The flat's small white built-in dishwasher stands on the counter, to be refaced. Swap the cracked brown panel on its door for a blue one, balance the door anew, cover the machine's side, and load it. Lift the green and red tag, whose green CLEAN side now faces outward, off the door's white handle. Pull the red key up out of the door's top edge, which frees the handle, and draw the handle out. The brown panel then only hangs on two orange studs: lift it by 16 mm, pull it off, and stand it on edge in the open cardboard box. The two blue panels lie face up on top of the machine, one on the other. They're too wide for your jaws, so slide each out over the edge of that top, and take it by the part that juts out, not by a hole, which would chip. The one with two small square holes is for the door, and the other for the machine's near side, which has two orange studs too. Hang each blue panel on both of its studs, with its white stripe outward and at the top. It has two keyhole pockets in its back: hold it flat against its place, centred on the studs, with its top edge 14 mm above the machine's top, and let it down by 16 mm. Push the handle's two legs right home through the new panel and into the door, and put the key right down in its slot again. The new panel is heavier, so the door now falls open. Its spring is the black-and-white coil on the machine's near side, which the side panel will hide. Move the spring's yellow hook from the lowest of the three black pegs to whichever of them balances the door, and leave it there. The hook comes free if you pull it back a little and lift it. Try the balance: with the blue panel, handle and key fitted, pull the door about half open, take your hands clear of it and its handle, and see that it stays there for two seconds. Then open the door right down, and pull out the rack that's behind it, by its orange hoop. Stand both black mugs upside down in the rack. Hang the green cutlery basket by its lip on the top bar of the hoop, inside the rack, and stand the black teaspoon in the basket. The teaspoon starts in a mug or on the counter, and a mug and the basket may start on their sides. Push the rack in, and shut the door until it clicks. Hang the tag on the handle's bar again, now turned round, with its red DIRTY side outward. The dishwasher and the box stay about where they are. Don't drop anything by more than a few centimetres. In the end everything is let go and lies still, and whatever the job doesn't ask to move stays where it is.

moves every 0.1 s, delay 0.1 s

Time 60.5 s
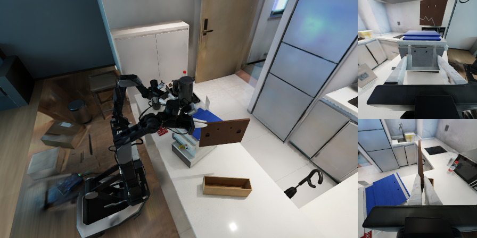C545 R534641382596525513513501401010 L485692492572495431431501428076

R519517481499505501491
R519522479499505501491
R520527473499507501491
R514520481499504501491
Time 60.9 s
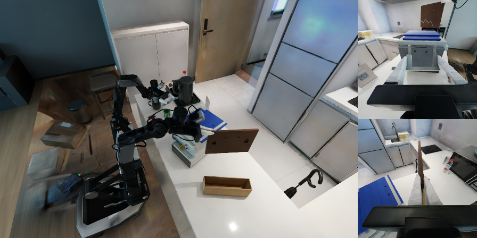C545 R542647375597525506506501400010 L485692492572495431431501428076

R510524486499503501491
R509529488499503500491
R509539486499503501491
R507530489
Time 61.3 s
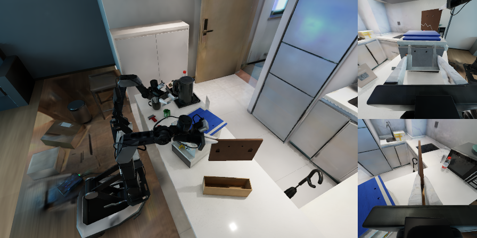C545 R546656370597525502501501400010 L485692492572495431431501428076

R505529490499502501491
R505530491
R505538490499502501491
R504531492499502502491
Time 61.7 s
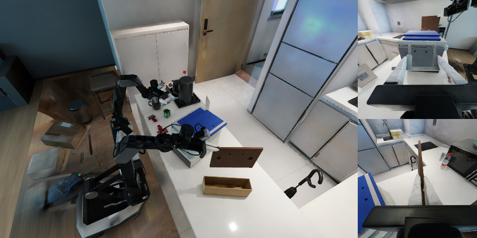C545 R549668367597525499499501400010 L485692492572495431431501428076

R504526493
R505521494500502500491
R504522493
R504521495
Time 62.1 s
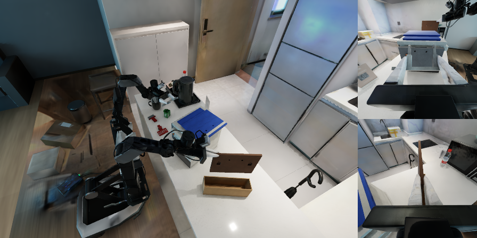C545 R550676365597525498498501400010 L485692492572495431431501428076

R503517495
R502513495
R502511496
R502510496
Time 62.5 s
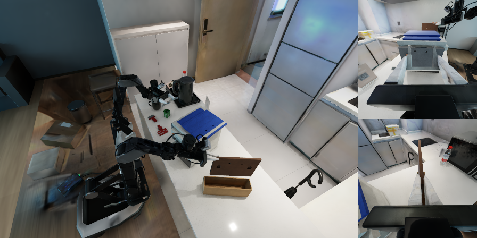C545 R551682364597526497497501400010 L485692492572495431431501428076

R502510496
R502510496499501501491
R502508497
R502506498
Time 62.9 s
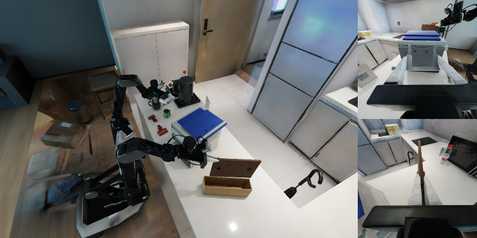C545 R551684364596526497497501400010 L485692492572495431431501428076

R501503498
R501502498
R501502498
R501502498
R500502498
R500501498
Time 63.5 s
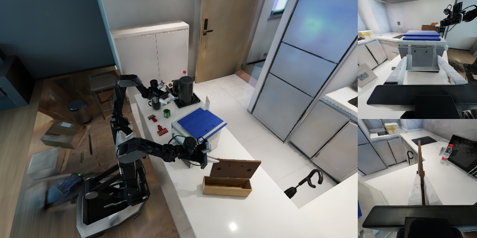C545 R552685363596527497496500400010 L485692492572495431431501428076

hold
hold
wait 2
R500515502
R499530503498500500491
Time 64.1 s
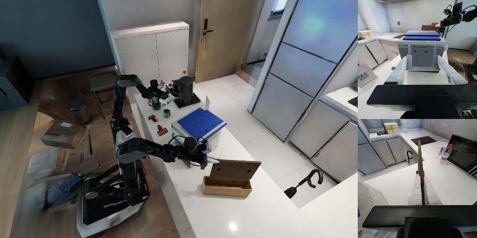C545 R552685363597526496496500400010 L485692492572495431431501428076

R499535504
R499539506498500503491
R499538506498500501491
R498533506
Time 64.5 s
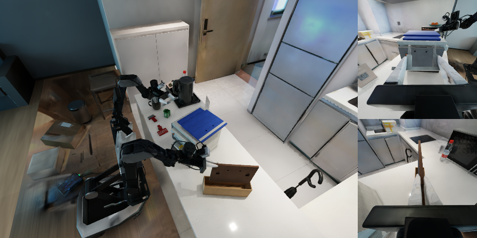C545 R552697363597525494495498400010 L485692492572495431431501428076

R498535508496499502491
R500534509495499502491
R500527509497499501491
R499524508497499502491
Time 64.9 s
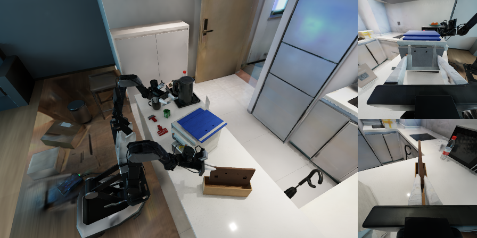C545 R551708365597525493495493400010 L485692492572495431431501428076

R499519508496499501491
R500517509496499501491
R500515508497500501491
R500510506
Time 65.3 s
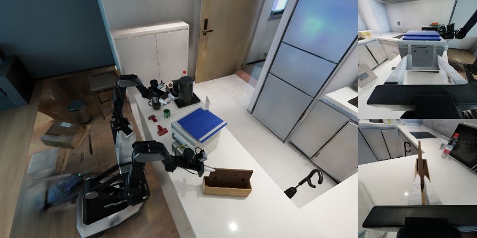C545 R551715367596526492495488401010 L485692492572495431431501428076

R499508505
R499507504499499500491
R499509504
R500510504498499501491
